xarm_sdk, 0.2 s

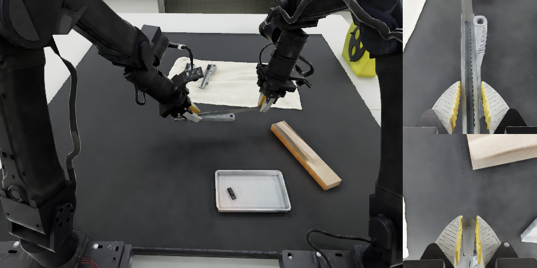R 379 -115 81, -7 23 -97, -97 -23 1, 12. L 341 56 80, 12 -66 -74, -98 -18 -1, 22. Camera -185 19 509, 73 3 -69, 4 -100 0
right.set_servo_cartesian([379.3, -115.2, 81.4, 179.1, 13.8, -76.7])
right.set_gripper_position(120)
left.set_servo_cartesian([340.6, 56.1, 79.6, -179.4, -42.0, -80.2])
left.set_gripper_position(208)

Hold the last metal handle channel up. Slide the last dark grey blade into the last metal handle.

right.set_servo_cartesian([376.5, -106.8, 80.4, 179.7, 14.0, -76.8])
right.set_gripper_position(68)
left.set_servo_cartesian([340.6, 56.1, 79.5, -179.4, -42.0, -80.1])
left.set_gripper_position(0)
